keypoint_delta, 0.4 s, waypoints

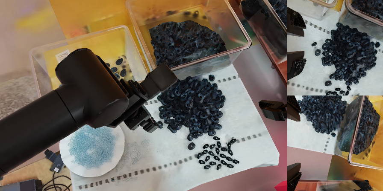R 334 704 299, -28 82 50, 84 -4 54, 82. L 4 766 259, 24 95 22, 59 4 -81, 31. Camera 879, 0 92 38, 100 0 0

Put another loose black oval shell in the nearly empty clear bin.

R500500500504500502496500497 L531569504498502479518499499
